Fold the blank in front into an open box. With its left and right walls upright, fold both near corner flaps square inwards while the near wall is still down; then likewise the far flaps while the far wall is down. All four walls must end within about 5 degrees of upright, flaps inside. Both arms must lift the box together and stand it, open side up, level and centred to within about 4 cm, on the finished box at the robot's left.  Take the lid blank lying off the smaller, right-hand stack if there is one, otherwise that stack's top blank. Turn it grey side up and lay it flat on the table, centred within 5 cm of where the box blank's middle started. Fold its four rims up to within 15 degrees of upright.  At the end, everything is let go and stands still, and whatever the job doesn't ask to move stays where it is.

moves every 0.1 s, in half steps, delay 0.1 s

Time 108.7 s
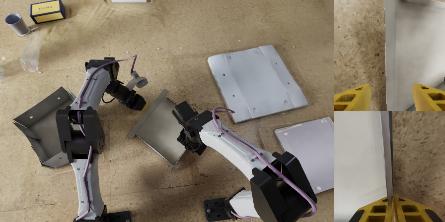C566 R521693301498600506578505438001 L481685339567573485553439440043

L502510498495498495500
L500506498
L498504498
L498506498
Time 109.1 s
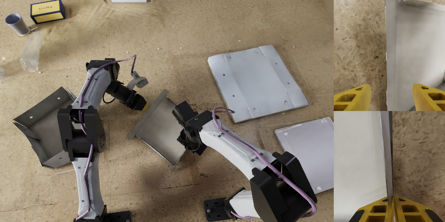C566 R521693301498600506578505438001 L481686340569571484551437441043

L498506498
L498504498
hold
hold
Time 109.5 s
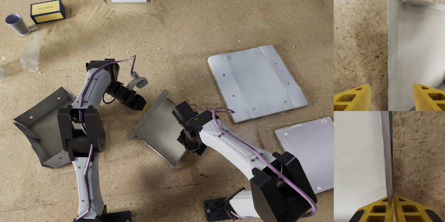C566 R521693301498600505579505438001 L481687339569570484551436442043

hold
L502508498502502500500
L504514499
L508522499506504501500
L514526504510504499500
L522524501510502499500
L529516498510500499500
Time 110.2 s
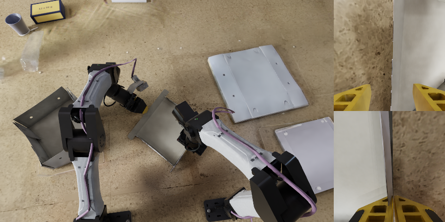C566 R521693301498600505579505438001 L481692337569570482551435444043

L535504499512500500500
L540490502514500500500
L534474503516502500500
L500500500500500500500
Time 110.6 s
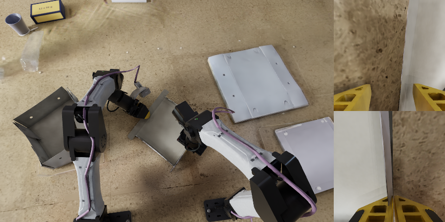C566 R521693301498600505579505438001 L483697334570569480551433446043

L500500500
L499498506
L501498504
L501498504
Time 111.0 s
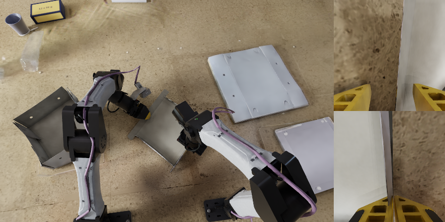C566 R521693301498600505579505438001 L483696333570569479551432446043

L503496505502502500500
L505492505
L509486505506502501500
L516482504508504501500
L520480505512504502500
L521478507514502502500
L523478507516504502500
